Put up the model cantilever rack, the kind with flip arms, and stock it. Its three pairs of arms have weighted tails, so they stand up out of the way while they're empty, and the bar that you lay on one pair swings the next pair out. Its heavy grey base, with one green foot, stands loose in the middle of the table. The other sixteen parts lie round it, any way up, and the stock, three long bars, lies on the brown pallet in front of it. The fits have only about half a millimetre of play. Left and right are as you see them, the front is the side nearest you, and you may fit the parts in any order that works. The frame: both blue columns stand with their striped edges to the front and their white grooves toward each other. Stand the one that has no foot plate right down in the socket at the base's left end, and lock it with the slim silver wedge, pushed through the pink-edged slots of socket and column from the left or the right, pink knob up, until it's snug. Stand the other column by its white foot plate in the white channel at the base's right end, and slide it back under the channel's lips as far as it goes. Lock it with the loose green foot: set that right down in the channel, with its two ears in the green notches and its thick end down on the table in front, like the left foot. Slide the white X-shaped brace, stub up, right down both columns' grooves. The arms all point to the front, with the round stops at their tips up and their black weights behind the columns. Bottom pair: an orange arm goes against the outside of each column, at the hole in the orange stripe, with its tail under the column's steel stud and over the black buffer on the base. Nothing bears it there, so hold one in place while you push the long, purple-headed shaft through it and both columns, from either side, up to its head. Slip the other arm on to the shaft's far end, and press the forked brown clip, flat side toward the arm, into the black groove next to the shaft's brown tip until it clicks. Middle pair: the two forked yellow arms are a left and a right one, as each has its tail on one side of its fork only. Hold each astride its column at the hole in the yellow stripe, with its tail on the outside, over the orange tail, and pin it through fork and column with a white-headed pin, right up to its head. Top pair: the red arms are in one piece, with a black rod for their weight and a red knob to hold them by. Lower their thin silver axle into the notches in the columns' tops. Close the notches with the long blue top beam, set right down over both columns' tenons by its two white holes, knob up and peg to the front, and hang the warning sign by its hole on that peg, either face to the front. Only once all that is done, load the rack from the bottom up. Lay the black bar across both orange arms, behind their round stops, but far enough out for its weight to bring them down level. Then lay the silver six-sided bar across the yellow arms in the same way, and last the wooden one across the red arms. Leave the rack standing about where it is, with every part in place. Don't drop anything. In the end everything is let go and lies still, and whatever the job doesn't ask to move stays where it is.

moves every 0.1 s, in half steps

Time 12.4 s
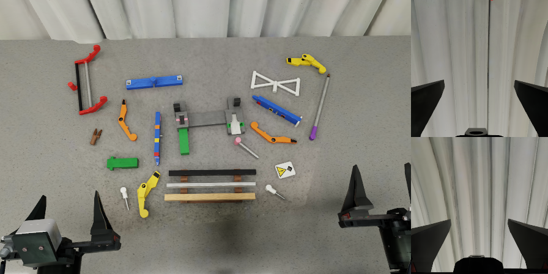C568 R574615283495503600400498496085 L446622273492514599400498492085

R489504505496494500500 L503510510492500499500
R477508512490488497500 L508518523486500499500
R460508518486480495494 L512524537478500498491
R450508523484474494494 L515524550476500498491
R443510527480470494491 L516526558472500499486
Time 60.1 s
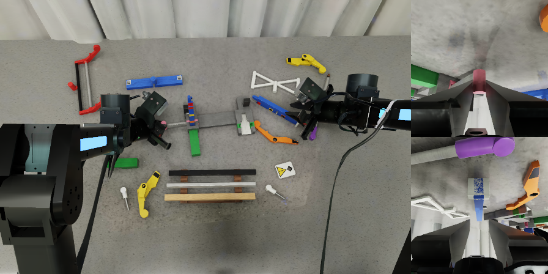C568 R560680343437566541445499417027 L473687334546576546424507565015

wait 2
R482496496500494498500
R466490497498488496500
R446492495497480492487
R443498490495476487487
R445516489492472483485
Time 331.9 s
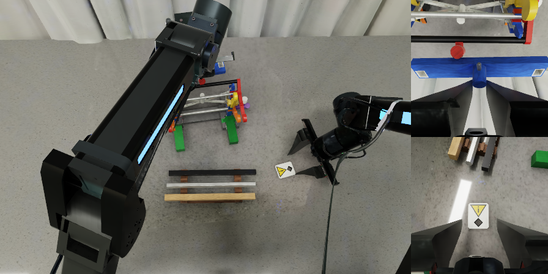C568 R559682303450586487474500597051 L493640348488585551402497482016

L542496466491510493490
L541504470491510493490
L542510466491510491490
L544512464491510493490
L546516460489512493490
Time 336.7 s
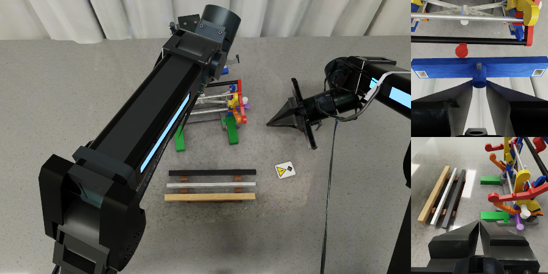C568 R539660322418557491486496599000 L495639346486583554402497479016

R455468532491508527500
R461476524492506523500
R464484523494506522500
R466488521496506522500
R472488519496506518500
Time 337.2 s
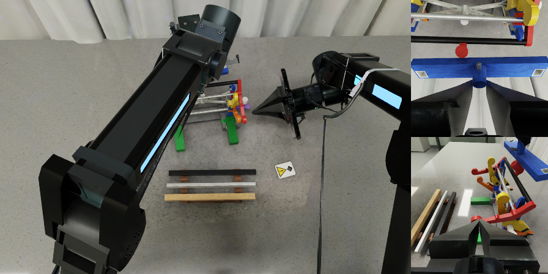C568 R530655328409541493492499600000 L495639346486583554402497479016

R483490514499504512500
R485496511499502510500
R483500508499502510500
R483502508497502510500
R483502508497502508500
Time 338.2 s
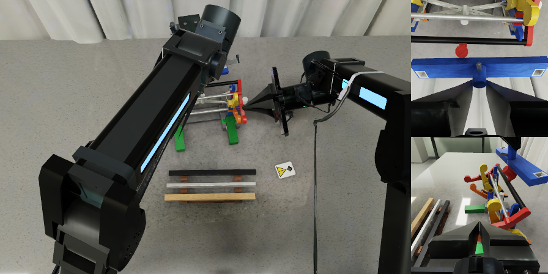C568 R524656332406534494494499600000 L495639346486583554402497479016

R498496502
R498496500
R498496500
hold
hold
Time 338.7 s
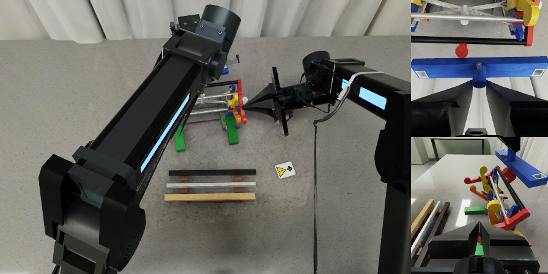C568 R524656332406532495494499600000 L495639346486583554402497479016

hold
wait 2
R498504502
R496510502
R494512501
R492510501
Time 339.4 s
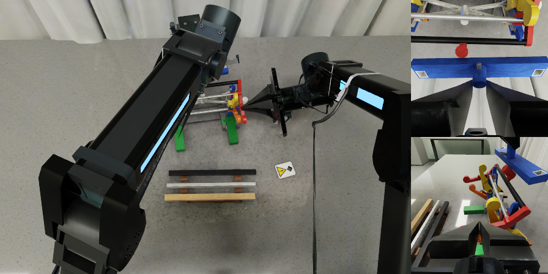C568 R524657332405532495494499600000 L495639346486583554402497479016

R494506501 L500494500
L500488502
L500482504
L497478506500500500490
L498476504496504498490
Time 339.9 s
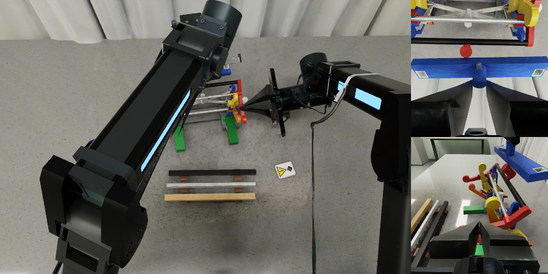C568 R523658332405532495494499600000 L496638345489585551402498482016

L500474502492508497490
R500496500494502499500 L498474504490510497490
R500492500488504499500 L484466517498506500490
R500484500480508498500 L473468526508498503490
R500478502474510497500 L465470533513492507490
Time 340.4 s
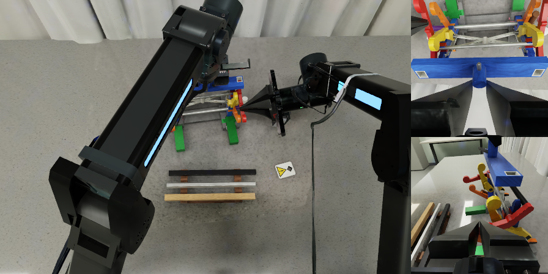C568 R523657332405532495497509600000 L502638339502594535400504495016

R499470506470512497500 L460466544521488510490
R499468508466512497500 L459462548523488510490
R499470510462514496500 L461462550525488508490
R499472510460514496500 L461462548525486508490
R499474514462514496500 L464466541523488510490
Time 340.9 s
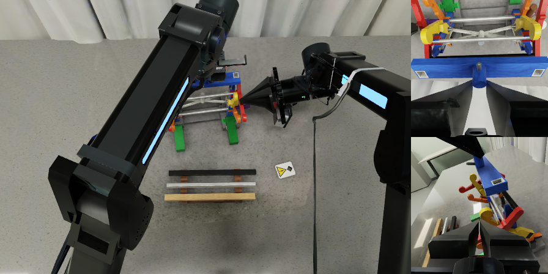C568 R523651335405532496507535594000 L500637342500592539400503493016

R499476514462514496500 L475472526515492508490
R498480516460514496500 L484482517510494505490
R498484518458514496500 L491492509506496503490
R498492516458514496500 L493496505
R499498514460512496500 L498498502
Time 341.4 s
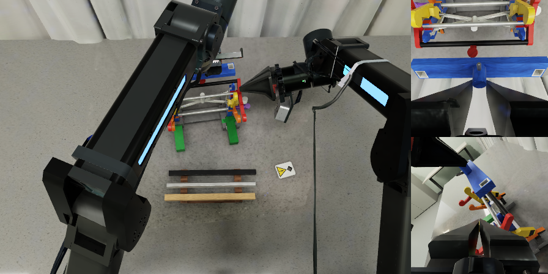C568 R522647340405532496517559579000 L498634345496590544400500490016

R498498516464512497500
R499500514464512497500
R499502512468510495500
R499504512472508495500
R509504507480506496500
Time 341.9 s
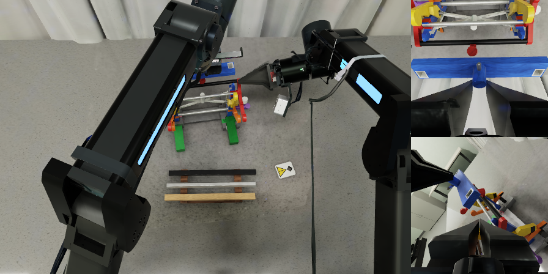C568 R522646344405532496523573564000 L497634345496589544401500490016

R518504502488504497500
R518504500494502497500
R518504502
R516504500
R518504500
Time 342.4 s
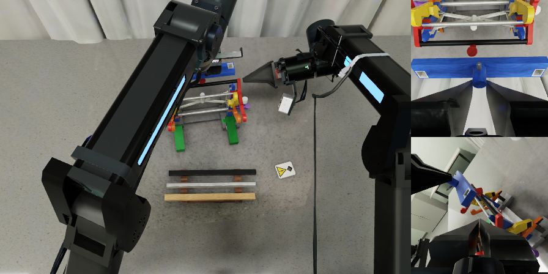C568 R524645345405533497523575562000 L497634345496590544401500490016

R520502500
R520502500
R514502497
R508504497
R504504496
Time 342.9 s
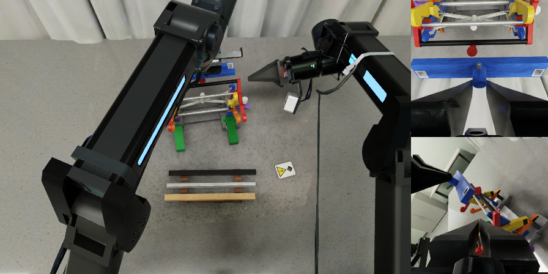C568 R527645345406533497524575562000 L497634345496590544401500490016

R504504498
R504504498
R504504496
R504504498
hold
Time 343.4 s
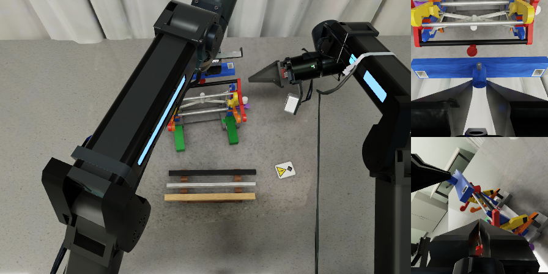C568 R528645345406533496524575561000 L497634345496590544401500490016

hold
hold
hold
R500502498506498501500
R500502498514496501500
R502502498528494501514
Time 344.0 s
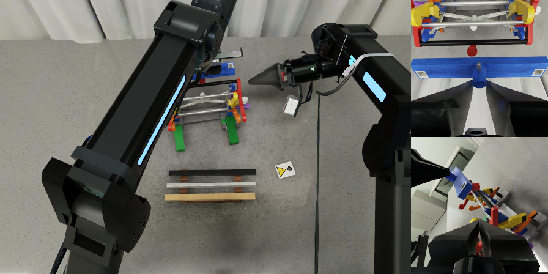C568 R528647344406533496523574563000 L497634345496590544401500490016

R504496500538492502506
R504492502544490502500
R504492500546488502500
R502494498548488503500
R502492498548488503505
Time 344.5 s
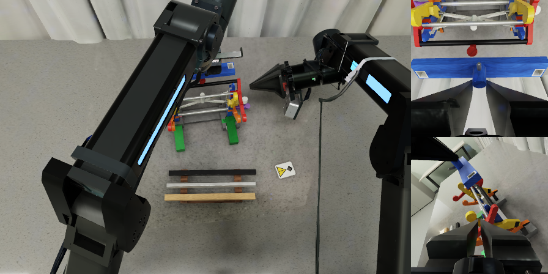C568 R529649342406533498516551584003 L497634345496590544401500490016

R502492500550488503506
R502492500550488505505
R502492500550488505500
R502490500550488505500
R502488500550488505500
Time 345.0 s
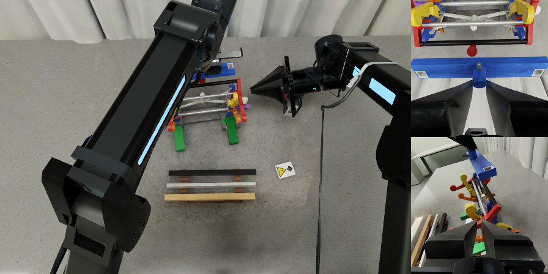C568 R529651341405532500507520598006 L497634345496590544401500490016

R500488500550488505500
R500490500550488505506
R502490500550488505506
R502490500550488505506
R502490500550488505500
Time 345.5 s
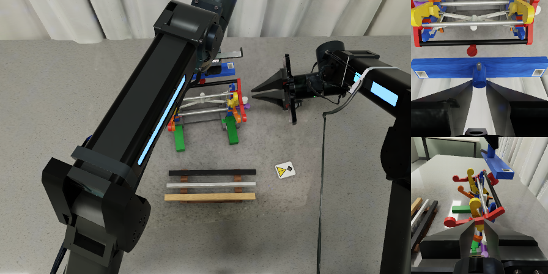C568 R530652339405530502498488599013 L497634345496590544401500490016

R500490500552488505500
R500490500552488505500
R502490500552488505500
R502490500552486503500
R502490500552486503506
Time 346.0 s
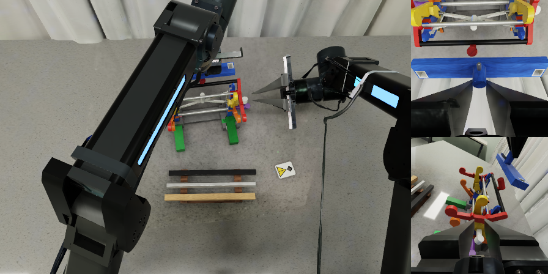C568 R531654338404528503490455589015 L497634345496590544401500490016

R500490498550488505506
R500496496548488505505
R500494498552488505500
R500490500554486505500
R500492500552488505500
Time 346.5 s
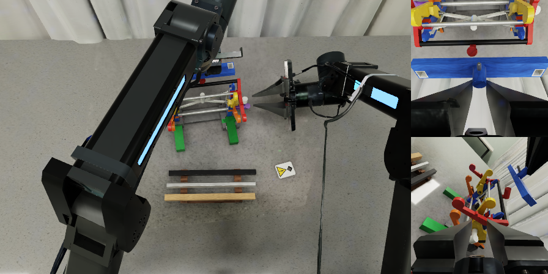C568 R531655336403525502483429568021 L497634345496590544401500490016

R500494498550488505500
R500500496550488505500
R498498498552486505500
R498500498550486505500
R498500496550488505500
